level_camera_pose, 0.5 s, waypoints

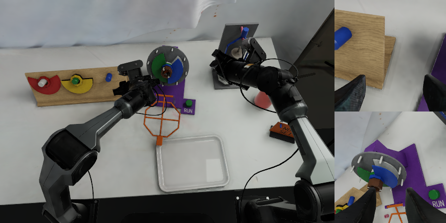R 155 591 421, -41 66 63, 68 68 -27, 31. L -130 734 451, -27 75 61, 94 7 32, 61. Camera 871, -1 91 42, 100 1 0
R539648355459566563568568473031 L467683363473575561594507532061

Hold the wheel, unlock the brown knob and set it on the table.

R530655367452569553559571461030 L475678364480565574598509519062
